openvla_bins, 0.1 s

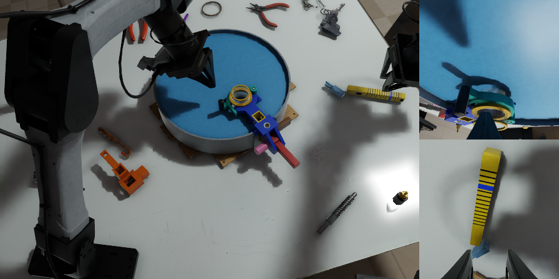R 371 -122 784, -16 35 92, -4 93 -36, 27. L -1 -116 763, 49 58 65, 27 -81 51, 0. Camera 737, -7 -47 -88

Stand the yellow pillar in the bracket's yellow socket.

130 128 130 126 129 132 70 128 128 128 128 128 128 0
